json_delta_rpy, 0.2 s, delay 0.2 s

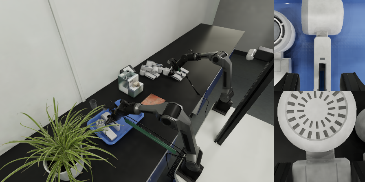R 476 -352 86, 49 0 -87, 0 -100 0, 44. L 503 346 89, 53 -6 -84, -8 -100 3, 35. Camera 0 741 842, 48 -60 -64, -78 -62 0

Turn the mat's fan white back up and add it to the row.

{"right": {"position": {"x": 2.2, "y": 0.3, "z": -16.7}, "rotation": {"roll": 0.0, "pitch": -0.4, "yaw": 0.2}, "grip": 0.00}, "left": {"position": {"x": 10.0, "y": -1.2, "z": -11.7}, "rotation": {"roll": -0.2, "pitch": -0.2, "yaw": 0.1}, "grip": 0.37}}
